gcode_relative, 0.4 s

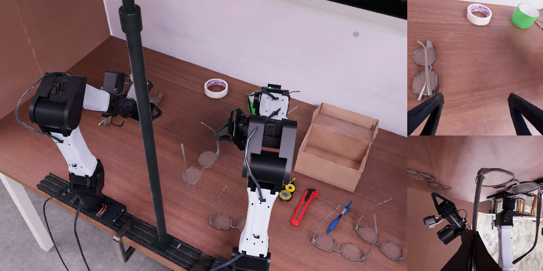R 279 -7 193, -23 79 -57, -91 -38 -15, 3. L 353 285 106, 76 -23 -61, -16 -97 18, 76. Camera -430 -374 1021, 60 35 -72, 50 -87 0

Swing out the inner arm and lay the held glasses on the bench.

T1 G91 G1 X-7.3 Y8.6 Z-26.7 A-3.2 B7.8 C-1.7 S0.0
T2 G91 G1 X-16.3 Y40.6 Z-21.2 A4.9 B5.7 C7.3 S75.9
